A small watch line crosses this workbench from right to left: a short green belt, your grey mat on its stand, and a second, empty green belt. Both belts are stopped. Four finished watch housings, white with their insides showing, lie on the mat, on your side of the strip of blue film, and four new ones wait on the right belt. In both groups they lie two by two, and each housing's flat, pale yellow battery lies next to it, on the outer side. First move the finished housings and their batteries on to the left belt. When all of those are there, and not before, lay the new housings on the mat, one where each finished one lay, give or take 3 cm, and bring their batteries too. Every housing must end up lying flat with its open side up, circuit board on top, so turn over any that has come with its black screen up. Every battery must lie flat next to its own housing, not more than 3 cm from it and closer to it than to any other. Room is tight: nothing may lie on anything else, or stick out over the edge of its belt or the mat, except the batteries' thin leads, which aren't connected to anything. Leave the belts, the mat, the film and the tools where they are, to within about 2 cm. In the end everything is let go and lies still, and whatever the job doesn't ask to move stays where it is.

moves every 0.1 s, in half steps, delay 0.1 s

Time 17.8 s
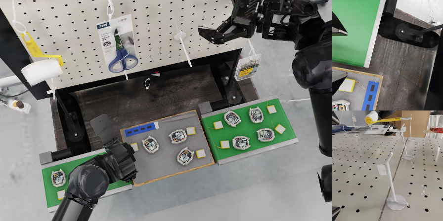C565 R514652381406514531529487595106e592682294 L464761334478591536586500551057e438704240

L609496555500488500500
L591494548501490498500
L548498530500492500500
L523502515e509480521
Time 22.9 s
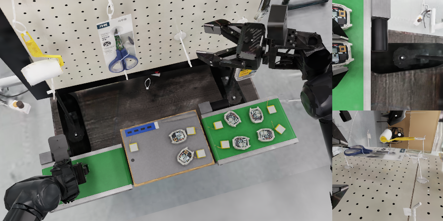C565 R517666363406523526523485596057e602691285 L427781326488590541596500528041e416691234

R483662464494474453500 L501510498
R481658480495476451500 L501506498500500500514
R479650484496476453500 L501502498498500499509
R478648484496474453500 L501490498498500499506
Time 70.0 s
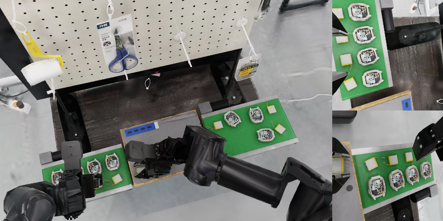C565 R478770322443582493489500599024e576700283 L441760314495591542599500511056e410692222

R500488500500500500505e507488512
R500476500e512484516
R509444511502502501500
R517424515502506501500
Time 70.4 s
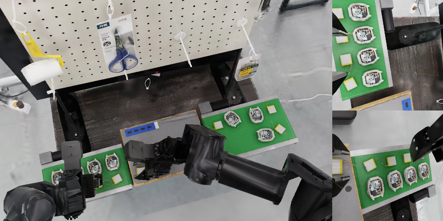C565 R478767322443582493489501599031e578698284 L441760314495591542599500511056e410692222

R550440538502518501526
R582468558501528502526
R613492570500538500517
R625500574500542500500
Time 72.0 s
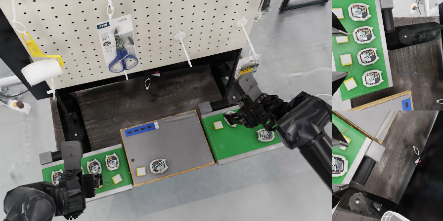C565 R551758368460582542571499570056e608698275 L441760314495591542599500511056e410692222

R501516498
R499506498
hold
hold
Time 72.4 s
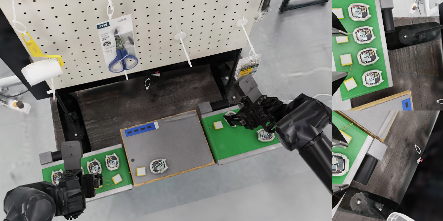C565 R551761368460582542572500570056e608699275 L441760314495591542599500511056e410692222

R500506500498504501500
R499512498498510501500
R499522496500510500500
R497530495499508502500
R499530496
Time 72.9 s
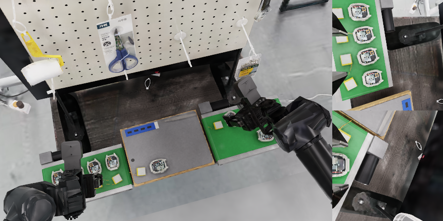C565 R551764367462582544576500566056e606701274 L441760314495591542599500511056e410692222

R501524498
R502514499
R501508498
R500504500500500500464
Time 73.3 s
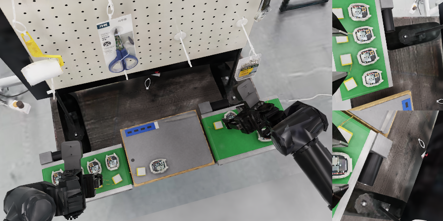C565 R551768367463582544577501564056e605702273 L441760314495591542599500511056e410692222

R500502500500500500464
R500486500500500500475
R501474498500500500480
R492454500502502501480
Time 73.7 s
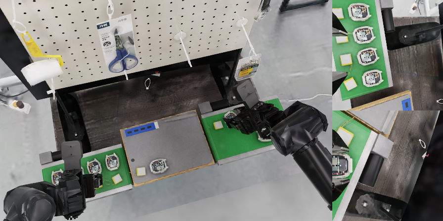C565 R551767367463582543576501564041e605702273 L441760314495591542599500511056e410692222

R486442498500502500480
R444458487502504501490
R408480479504508501490
R370496458499510504490
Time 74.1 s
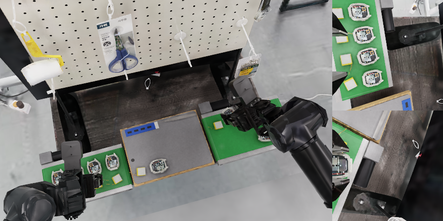C565 R545759365466582546579499561041e601703273 L441760314495591542599500511056e410692222

R361498454499512504490
R349494453498510506490
R352496451499512504490
R353496454499512504490
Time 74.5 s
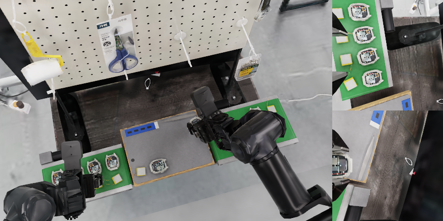C565 R519759357470582549584498554041e580710270 L441760314495591542599500511056e410692222

R354500450496512505490e422492497
R373498457497510503490e465480523
R401500469501508498490
R440504484
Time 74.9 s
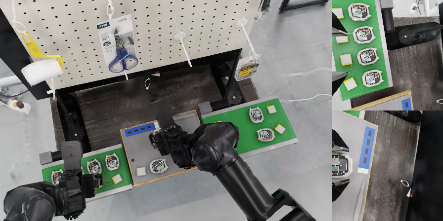C565 R492759348473582551589501545041e565710269 L441760314495591542599500511056e410692222

R472510490500500500490
R494516500e512490518
R498520501e518490519
R509514505
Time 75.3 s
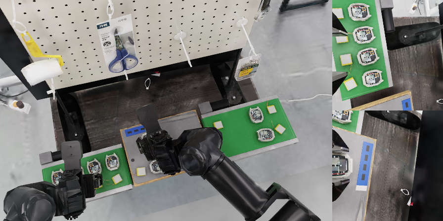C565 R485761346473582551590502544041e564708272 L441760314495591542599500511056e410692222

R505504504
hold
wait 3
R502506501
R502512499
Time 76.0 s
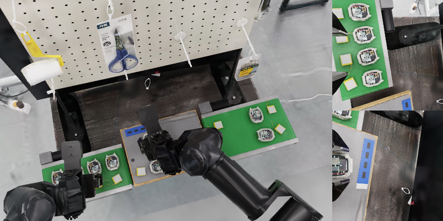C565 R486762346474582551590501545041e565707273 L441760314495591542599500511056e410692222

R502524499
R503534497e513494512
R503532497e514490516
R508524502
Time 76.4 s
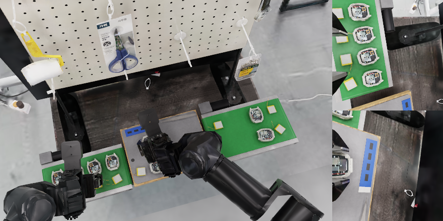C565 R485767346473582551590502544041e566707274 L441760314495591542599500511056e410692222

R501512502
R502508501
R500502500500500500514e508490515
R500500500500500500508e510488517
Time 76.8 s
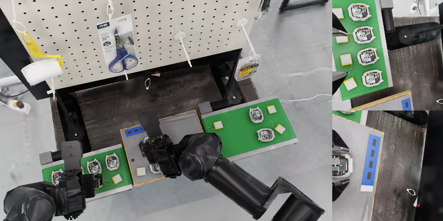C565 R486770346474582551590501544041e567706275 L441760314495591542599500511056e410692222

R505486505501500496505
R503472503
R507446504502500501500
R518428509503502503500
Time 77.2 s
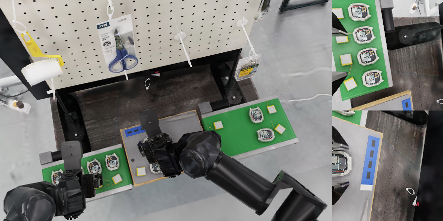C565 R486766345475582551590500544048e570704277 L441760314495591542599500511056e410692222

R558448524507508504493e565494512
R595478532509510505493e590498504
R634500541511512499495
R642502541510516503500
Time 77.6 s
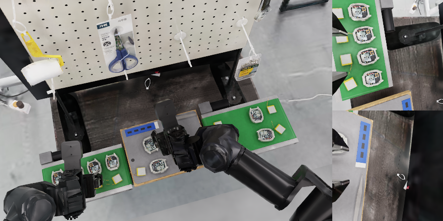C565 R499757351475579556592500540042e582704278 L441760314495591542599500511056e410692222

R647504540512516503500
R649506541512516503500
R632506534510514503500
R618506530508512500500
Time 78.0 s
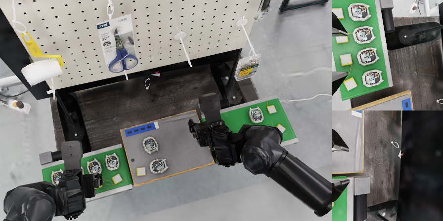C565 R531757361480572566596501528042e603703273 L441760314495591542599500511056e410692222

R572506518504508499500
R537508508
R510514501
R508522500
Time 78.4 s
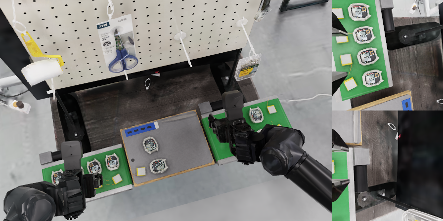C565 R540758363482571568597500525042e610702270 L441760314495591542599500511056e410692222

R503518497
R499508496
hold
hold
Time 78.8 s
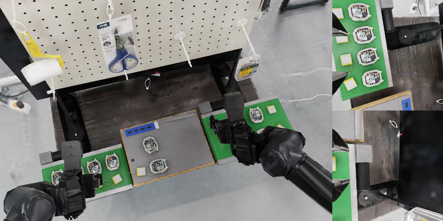C565 R541760363483571568597500525042e610702270 L441760314495591542599500511056e410692222

R497508497
R495514495500498500500
R498526493
R499534496
R499532496500498500500
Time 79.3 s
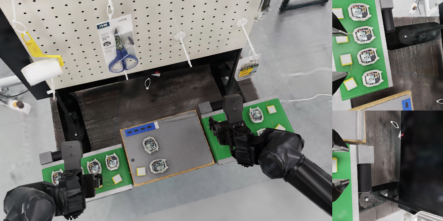C565 R540763363482571569597500526042e609703269 L441760314495591542599500511056e410692222

R497526495
R501516496
R499510498
R498506499500500500464
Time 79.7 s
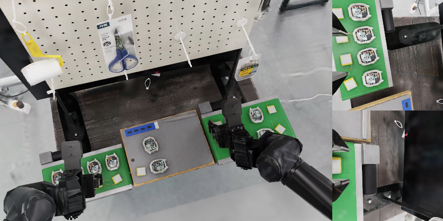C565 R540767362481570568596500526042e608704269 L441760314495591542599500511056e410692222

R499504498500500500464
R499500498500500500477
R501500498500500500481
R500486500500500500481
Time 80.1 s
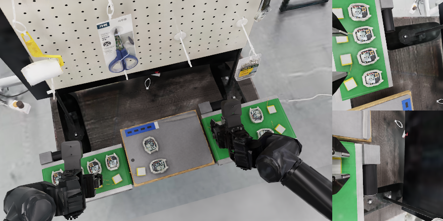C565 R540768362481570568596500526025e608704269 L441760314495591542599500511056e410692222

R500474500500500500481
R492456500500496500490
R484444498500492500490
R443458489502476501490
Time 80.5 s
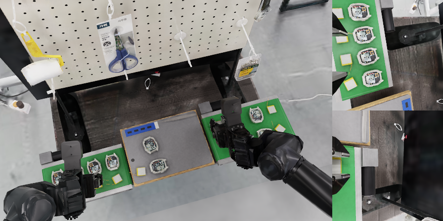C565 R539763361480571567596500528025e609702270 L441760314495591542599500511056e410692222

R410482480502460501490
R377496464500446500490
R365494461502442501490
R361492462502440501490
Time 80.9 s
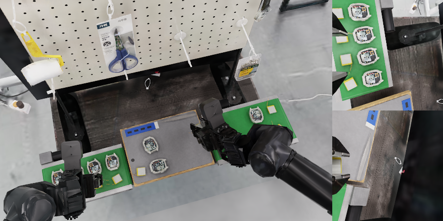C565 R519760355460571558582501557025e605700275 L441760314495591542599500511056e410692222

R361494462502440501490
R361492464502440499490e421484545
R359492462502440499490
R375492466502448501490
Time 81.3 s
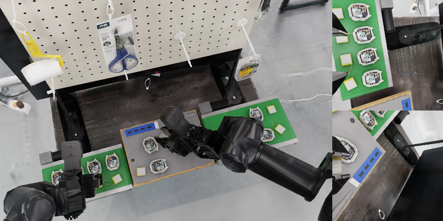C565 R491760346438571534549501587025e592697284 L441760314495591542599500511056e410692222

R393494473502456501490
R437502487502474499490
R468506495502488499490
R492516500
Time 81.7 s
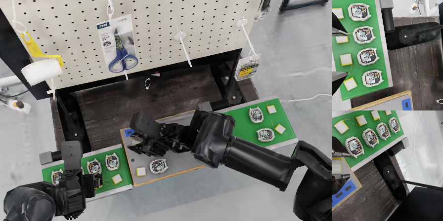C565 R473759341431570518525500597025e578693289 L441760314495591542599500511056e410692222

R496520499
R500514500
R501508496
hold
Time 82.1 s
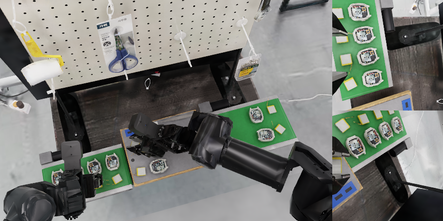C565 R472762341431571517524500597025e576693289 L441760314495591542599500511056e410692222

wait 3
R498506499
R500514500
R501526498
R501534498
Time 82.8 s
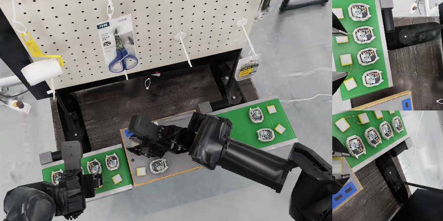C565 R472764341431570517524499597025e576694288 L441760314495591542599500511056e410692222

R501530498
R501524498
R501516498
R501510498
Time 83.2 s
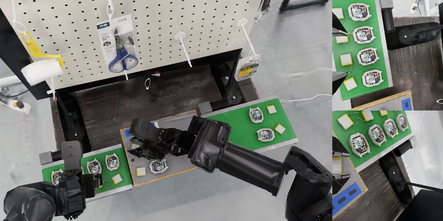C565 R472769341431570517524500597025e574695287 L441760314495591542599500511056e410692222

R500504500498500499514
R498502499498500499508
R498486499500500500505
R500472500
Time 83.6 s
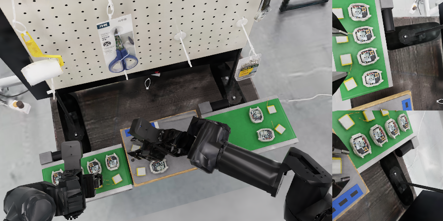C565 R472770341431571516524500597033e574695287 L441760314495591542599500511056e410692222

R511444505
R523426508501498498500
R564444515502496494524e566466524
R601470519500492492524
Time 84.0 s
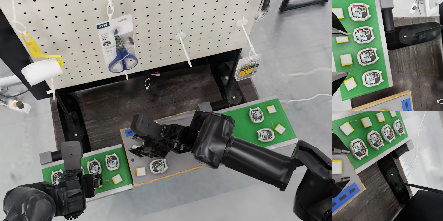C565 R476760340432572515522501598037e581692289 L441760314495591542599500511056e410692222

R641498522500492485516
R651498525502490486500
R653500523500490485500
R655502524500492484500
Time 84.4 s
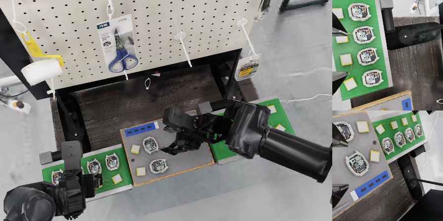C565 R502758343437577509514500599056e599685291 L441760314495591542599500511056e410692222

R654500521500490484500
R654500519500490485500
R654500521500492485500e570472471
R654500521500492485500e562476471
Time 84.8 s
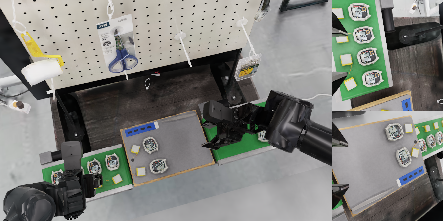C565 R532758346445583504506499600056e615677287 L441760314495591542599500511056e410692222

R650500518500492485500
R656502520498492485500
R640502518499492487500
R626502518501494488500
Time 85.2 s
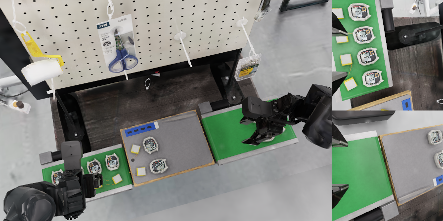C565 R562758349453588499497500600056e625672282 L441760314495591542599500511056e410692222

R580504511500496492500
R541504509
R512512503
R506520502
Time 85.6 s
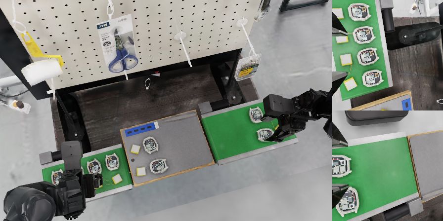C565 R576759351457590498495500600056e628671281 L441760314495591542599500511056e410692222

R502516499
R501506498
hold
hold
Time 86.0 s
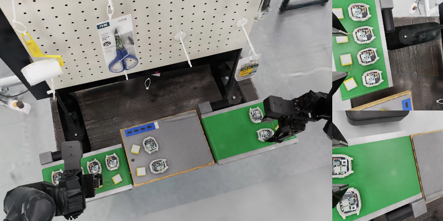C565 R576761351457590498495500600056e627672281 L441760314495591542599500511056e410692222

R502508501499498498500
R502514501499496498500
R500522500500494500500
R500530500
R502532499
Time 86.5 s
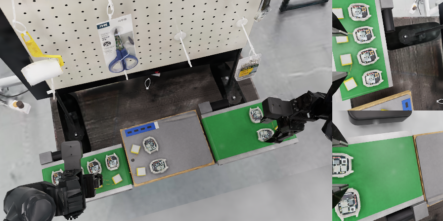C565 R576764352458590497492500600056e625673282 L441760314495591542599500511056e410692222

R501524498
R500514500
R500508500
R500504500500500500463
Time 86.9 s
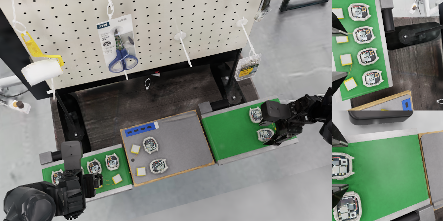C565 R576768351458591496491500600056e624675282 L441760314495591542599500511056e410692222

R500504500500500500463
R500490500500500500474
R500476500500500500480
R494456500500498500480
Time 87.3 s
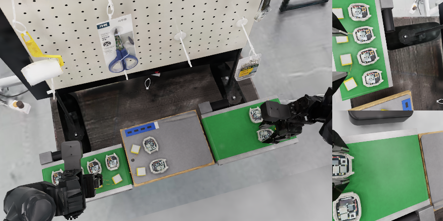C565 R576767351458591496491500600040e624674282 L441760314495591542599500511056e410692222

R485442500500498500480
R446458492502496501490
R414482481502492501490
R380494467499488502490
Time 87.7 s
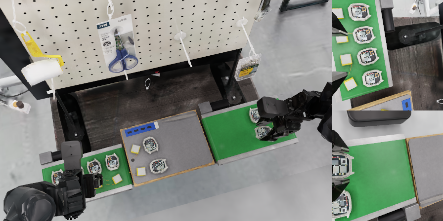C565 R570760350459591495490500599040e625672282 L441760314495591542599500511056e410692222

R365496463499488502490
R357496461501486502490
R357496461501486502490
R357496461500486500490
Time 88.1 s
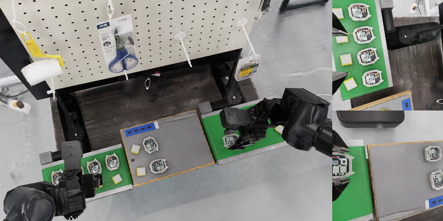C565 R544760342459591492482500598040e617675287 L441760314495591542599500511056e410692222

R357496461500486500490e420534528
R373494465499488502490e424532519
R391496468499490504490
R436506483
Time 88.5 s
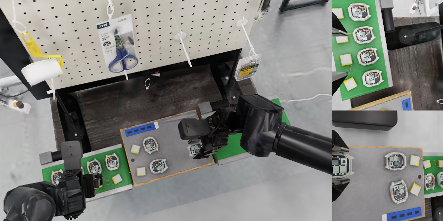C565 R518759335460591489474500597040e603680292 L441760314495591542599500511056e410692222

R471510494
R496518501
R498522499
R501516498
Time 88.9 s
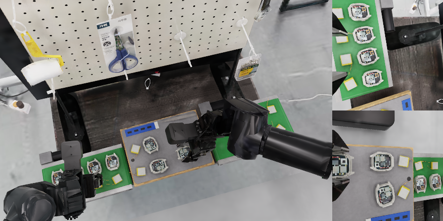C565 R512762334459590488472500596040e598682293 L441760314495591542599500511056e410692222

R500506500
hold
hold
R500506500
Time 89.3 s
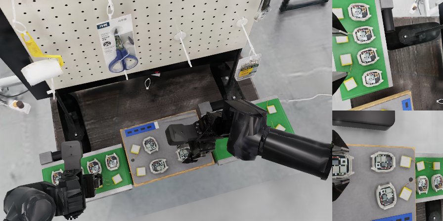C565 R512763333459591488472500596040e597683293 L441760314495591542599500511056e410692222

R502512501
R502524501
R502532501
R501530498
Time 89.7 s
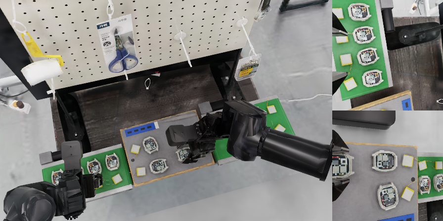C565 R512766334459590488472500596040e597684292 L441760314495591542599500511056e410692222

R501524498
R501514498
R501510498
R500504500500500500514
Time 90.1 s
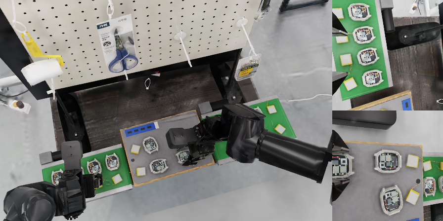C565 R512770334459591488472500596040e595686292 L441760314495591542599500511056e410692222

R500502500500500500508
R500488500500500500506
R500478500
R507450504500502500500
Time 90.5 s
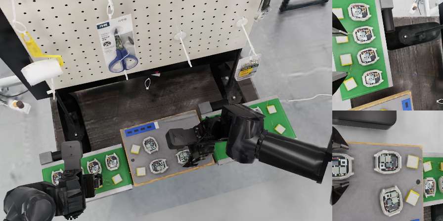C565 R512769333459591488472500596048e596685292 L441760314495591542599500511056e410692222

R516428509500506500500
R549442524502518501491
R580470534502530501491
R618494540500542500494
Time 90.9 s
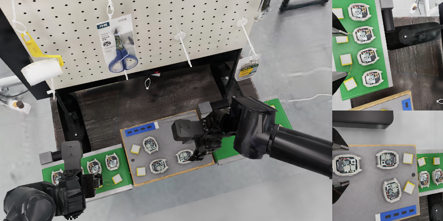C565 R518759336458591492481500598043e603681291 L441760314495591542599500511056e410692222

R630498540500548500500
R640502542499550498500
R638500542498548499500
R638500542500548500500
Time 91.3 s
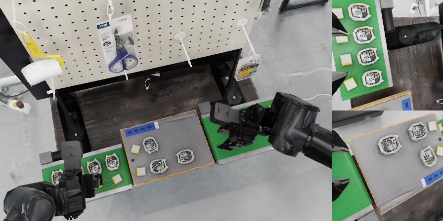C565 R544758345458591506515500599040e618679284 L441760314495591542599500511056e410692222

R640502542500550500500
R640502542498550499500e544496460
R642502543499550498500e534498466
R619502535500544500500
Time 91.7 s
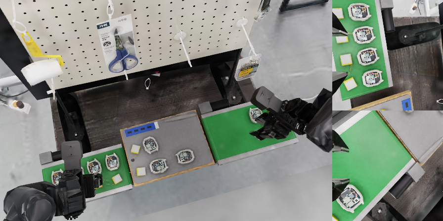C565 R571758354463591520548500588040e628677277 L441760314495591542599500511056e410692222

R602502528500536500500
R562504517500522500500
R531506508500510500500
R508514502
